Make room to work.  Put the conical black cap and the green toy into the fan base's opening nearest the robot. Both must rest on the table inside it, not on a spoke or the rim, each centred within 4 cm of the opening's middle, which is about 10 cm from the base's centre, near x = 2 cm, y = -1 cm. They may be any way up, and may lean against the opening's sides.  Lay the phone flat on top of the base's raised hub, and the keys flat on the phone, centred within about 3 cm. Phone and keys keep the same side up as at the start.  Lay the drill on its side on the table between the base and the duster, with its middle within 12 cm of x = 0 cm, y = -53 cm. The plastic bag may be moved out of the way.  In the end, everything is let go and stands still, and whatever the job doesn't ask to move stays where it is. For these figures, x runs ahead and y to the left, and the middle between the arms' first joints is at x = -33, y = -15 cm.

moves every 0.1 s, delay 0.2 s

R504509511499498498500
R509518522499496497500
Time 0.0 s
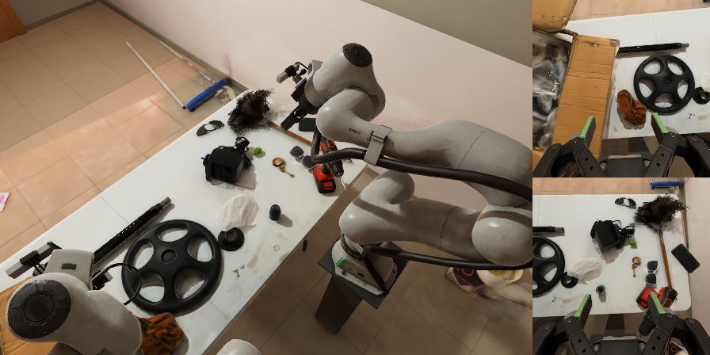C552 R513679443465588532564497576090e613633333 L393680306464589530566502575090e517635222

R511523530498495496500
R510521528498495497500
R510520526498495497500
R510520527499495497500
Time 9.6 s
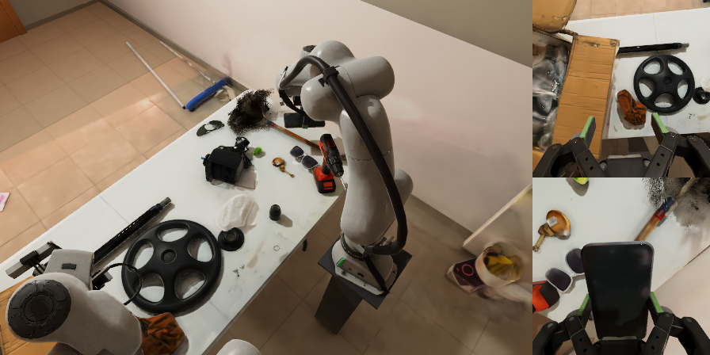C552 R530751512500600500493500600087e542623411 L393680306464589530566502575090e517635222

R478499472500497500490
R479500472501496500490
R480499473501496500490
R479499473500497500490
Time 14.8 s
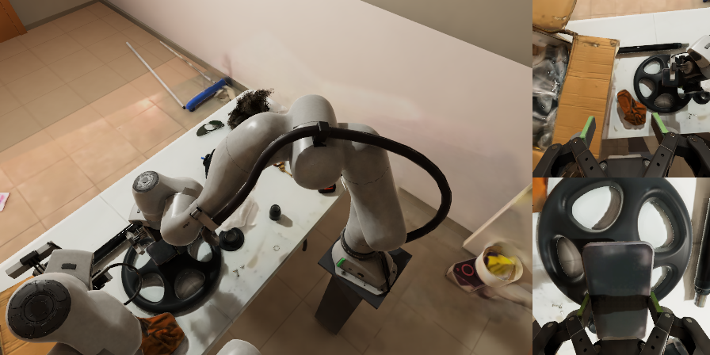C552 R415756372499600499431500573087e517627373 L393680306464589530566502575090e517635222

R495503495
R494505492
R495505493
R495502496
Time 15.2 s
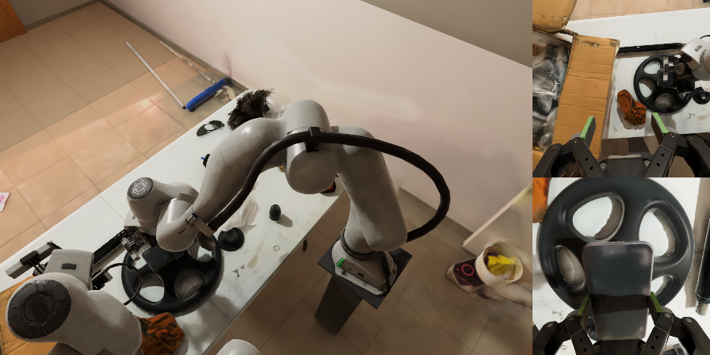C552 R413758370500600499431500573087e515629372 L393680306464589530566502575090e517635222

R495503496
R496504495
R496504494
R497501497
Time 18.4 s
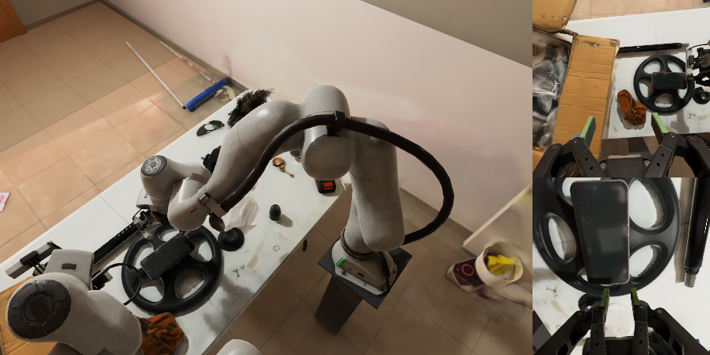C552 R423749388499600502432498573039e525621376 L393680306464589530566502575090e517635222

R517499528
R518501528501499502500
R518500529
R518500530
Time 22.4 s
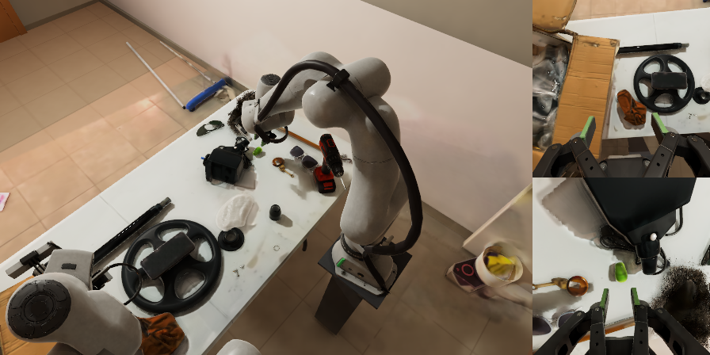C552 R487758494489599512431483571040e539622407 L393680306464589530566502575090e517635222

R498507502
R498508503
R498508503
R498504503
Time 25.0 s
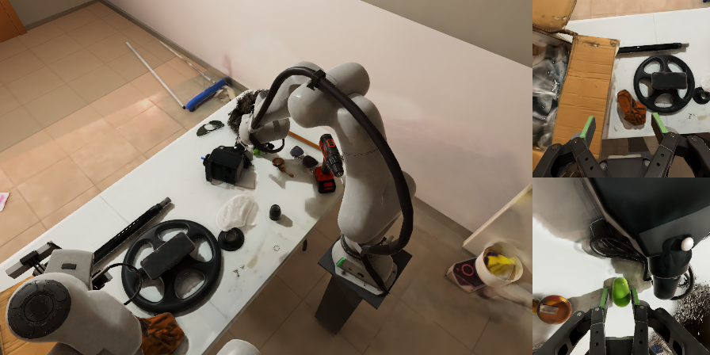C552 R484775497487599511428483567033e532632417 L393680306464589530566502575090e517635222

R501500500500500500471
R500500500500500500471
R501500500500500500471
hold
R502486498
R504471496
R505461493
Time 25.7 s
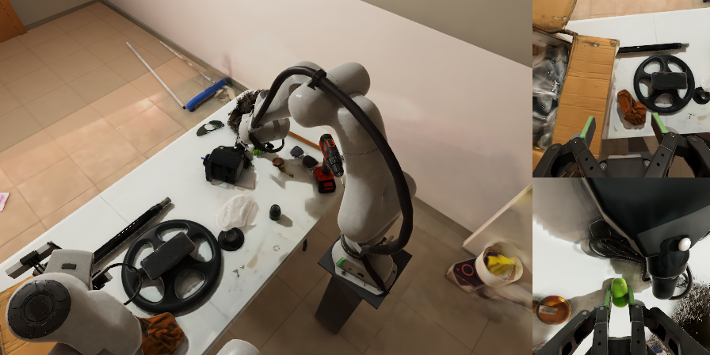C552 R484774497487598511428483567029e534630416 L393680306464589530566502575090e517635222

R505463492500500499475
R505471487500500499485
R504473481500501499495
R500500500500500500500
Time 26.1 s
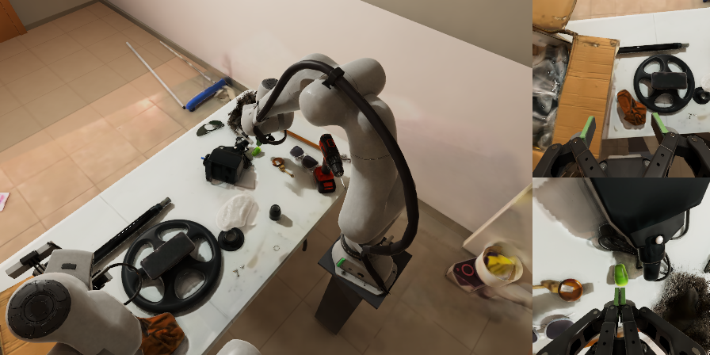C552 R486759494487598511427483566000e539623410 L393680306464589530566502575090e517635222

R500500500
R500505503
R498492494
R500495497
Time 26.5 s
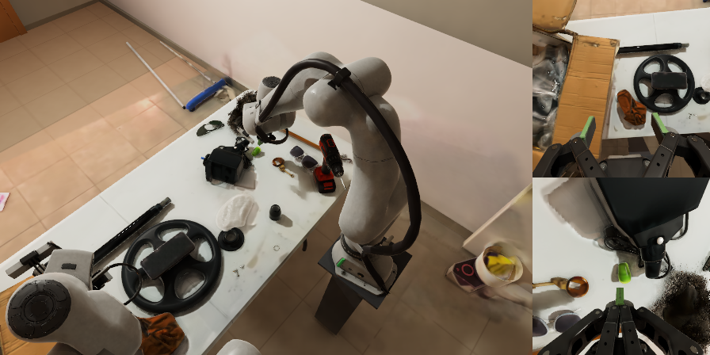C552 R486756491487598512427482566000e541621407 L393680306464589530566502575090e517635222

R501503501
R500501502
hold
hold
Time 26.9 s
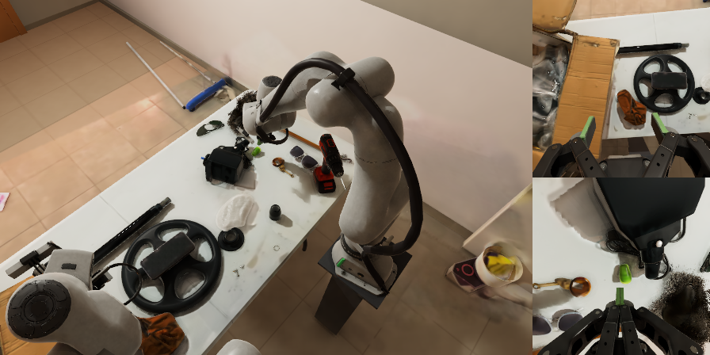C552 R486756491487598512427482566000e541620406 L393680306464589530566502575090e517635222

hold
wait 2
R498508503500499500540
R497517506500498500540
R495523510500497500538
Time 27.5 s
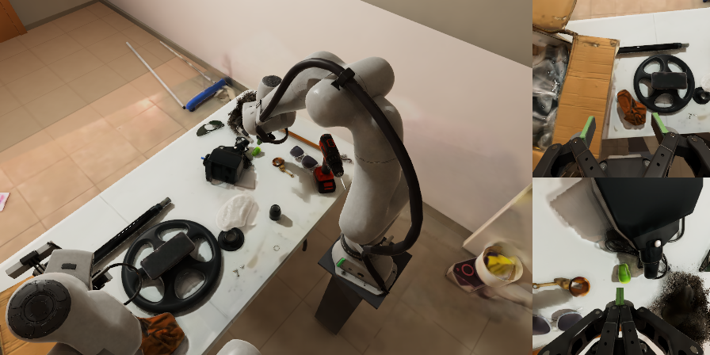C552 R486757491487599511427483566002e540621407 L393680306464589530566502575090e517635222

R494522511500497500528
R494519508500498501518
R495518506500498501509
R497514503
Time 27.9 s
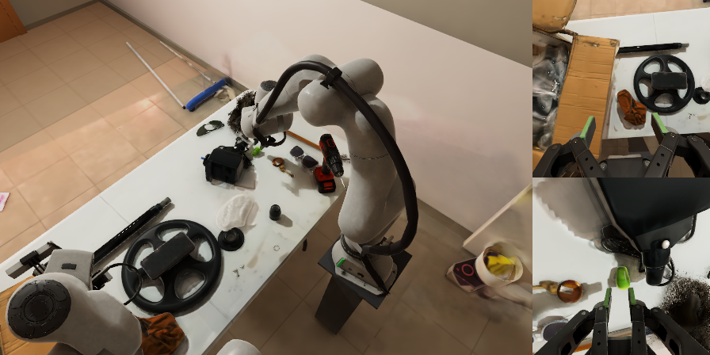C552 R485767495487599511424484563040e537626413 L393680306464589530566502575090e517635222

R497510503
R496509502
R497510502
R498509502
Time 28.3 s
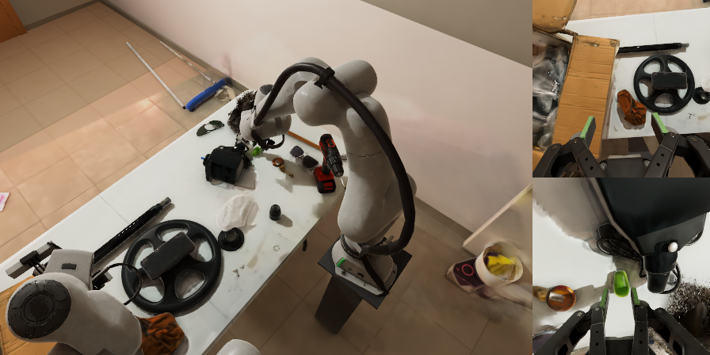C552 R484771496487599510424484563040e535629416 L393680306464589530566502575090e517635222

R498506501
R498507501
R497508502
R498507502
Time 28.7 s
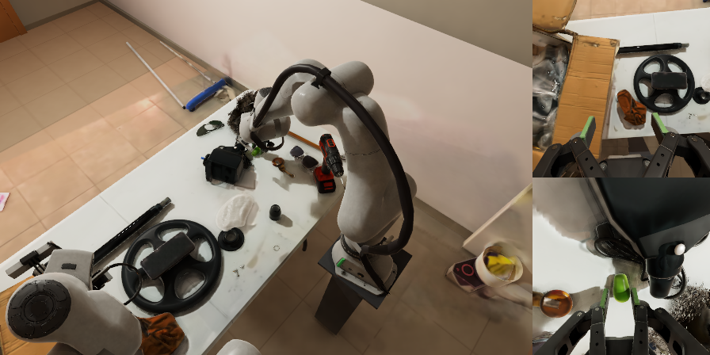C552 R484774496487599510424484563040e534631417 L393680306464589530566502575090e517635222

R498504502500500501460
R499502501500500501460
R499501501500500500463
R499501500500500500471
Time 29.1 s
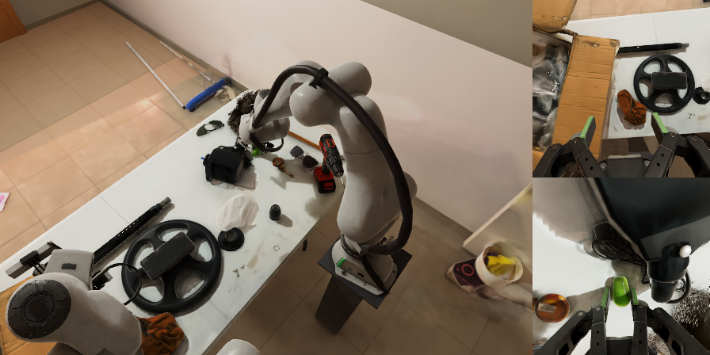C552 R484775496487599510424483563029e534632418 L393680306464589530566502575090e517635222

R499501500500500500471
R499501500500500500471
hold
R500501500500500500514
R500502500500500500508
R500502500500500500508
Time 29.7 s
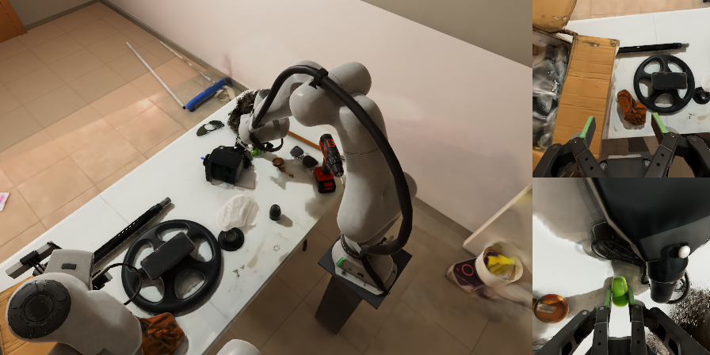C552 R483775496487599510424483563032e533632418 L393680306464589530566502575090e517635222

hold
R499499501499500498500
R500500500497500496500
R500501500497500496463
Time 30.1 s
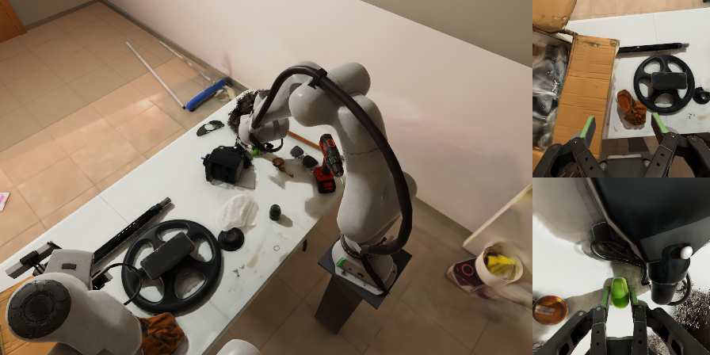C552 R483776496488599510424484563036e533632418 L393680306464589530566502575090e517635222

R501502501499500499463
R502502501500500500466
R502502500500500500471
R501502499500500500471
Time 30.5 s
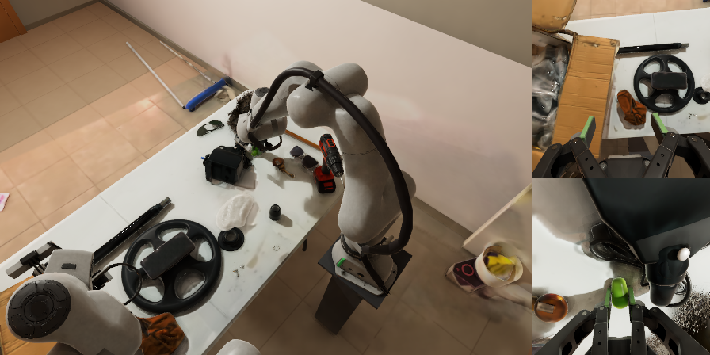C552 R483776497490599508423488563029e532633418 L393680306464589530566502575090e517635222

R501502499500500500471
R501502499
R501502499
R501502499
R501502499
R501502499
R501501499
R501501499
R501501499
R501501499
R503487498
R504472497
R504459496
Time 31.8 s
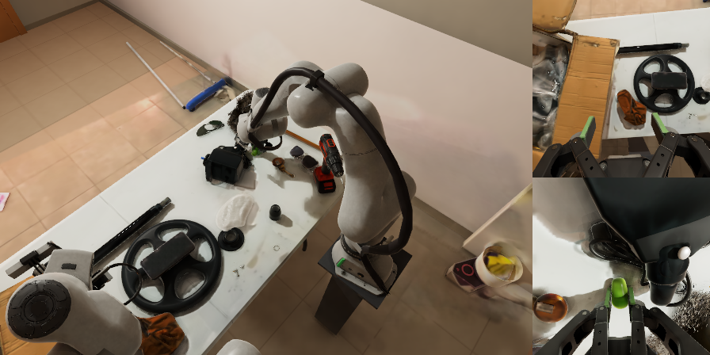C552 R483775496490599508423488563029e533631417 L393680306464589530566502575090e517635222

R502458495
R502466488
R501469483
R500473475
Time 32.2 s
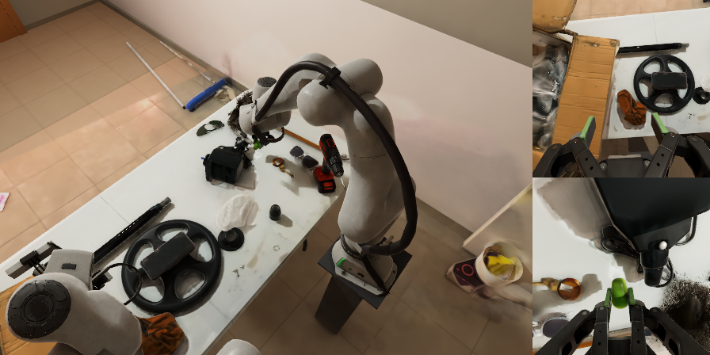C552 R485760494490599507423488563029e539624410 L393680306464589530566502575090e517635222

R500478471
R498485468
R496486468
R493488468501506500490
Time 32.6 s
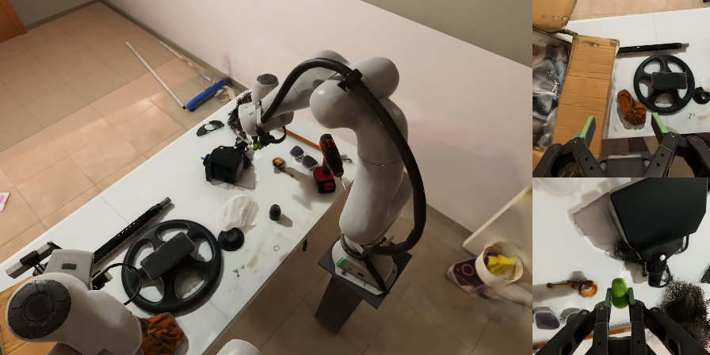C552 R484752480490599507423488563029e545617400 L393680306464589530566502575090e517635222

R492490468501511500490
R489494468501512500490
R488495469501513500490
R487497470501513500490
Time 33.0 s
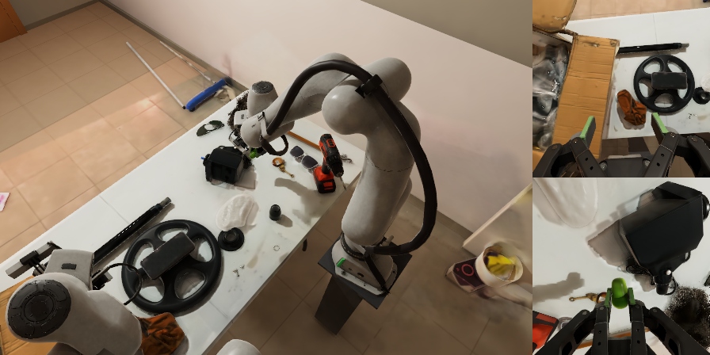C552 R481750467492599508431488572029e548614394 L393680306464589530566502575090e517635222

R486497469501513500490
R486498469501513501490
R486498469501513501490
R486498469501513500490
